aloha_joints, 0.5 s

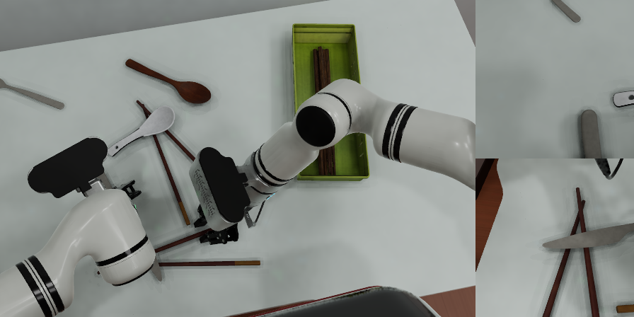R joints 53 109 -138 -52 89 51 -67, 311 38 14, -7 50 -86, 99 13 0, 20. L joints -41 -107 145 79 -14 -73 -95, 401 175 16, 48 16 -86, 32 -95 0, 15. Camera 110 33 781, 37 -9 -92, -24 -97 0
[-0.724, -1.862, 2.526, 1.372, -0.243, -1.268, -1.651, 0.23, 0.933, 1.903, -2.417, -0.900, 1.560, 0.884, -1.176, 0.32]

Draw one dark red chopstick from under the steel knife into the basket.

[-0.724, -1.862, 2.526, 1.372, -0.243, -1.268, -1.651, 0.00, 0.924, 1.913, -2.417, -0.889, 1.554, 0.873, -1.195, 0.00]
